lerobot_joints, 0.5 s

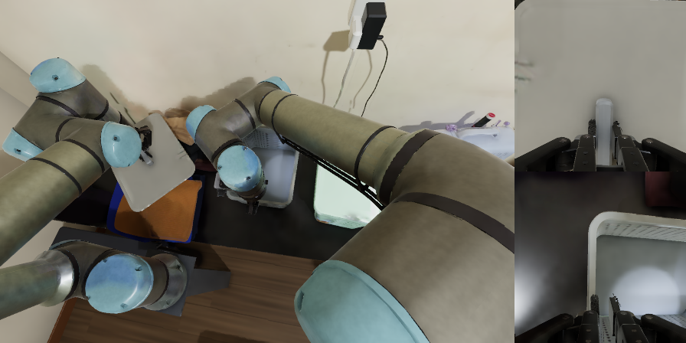R joints 137 -56 81 58 -263 316, 284 101 178, 17 0 -98, 98 2 17, 14. L joints 87 -108 131 -115 -91 -51, 340 460 249, 0 -1 -100, -74 67 -1, 18. Camera 70 10 835, 40 14 -91, 16 -98 -8
{"right_j1.pos": 136.7, "right_j2.pos": -56.2, "right_j3.pos": 81.3, "right_j4.pos": 58.1, "right_j5.pos": -263.2, "right_j6.pos": 316.3, "right_grip.pos": 15, "left_j1.pos": 86.8, "left_j2.pos": -107.5, "left_j3.pos": 130.9, "left_j4.pos": -114.6, "left_j5.pos": -91.0, "left_j6.pos": -50.7, "left_grip.pos": 21}

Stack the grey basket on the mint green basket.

{"right_j1.pos": 136.5, "right_j2.pos": -55.5, "right_j3.pos": 80.0, "right_j4.pos": 59.5, "right_j5.pos": -264.2, "right_j6.pos": 317.0, "right_grip.pos": 17, "left_j1.pos": 86.8, "left_j2.pos": -107.5, "left_j3.pos": 130.9, "left_j4.pos": -114.6, "left_j5.pos": -91.0, "left_j6.pos": -50.7, "left_grip.pos": 0}
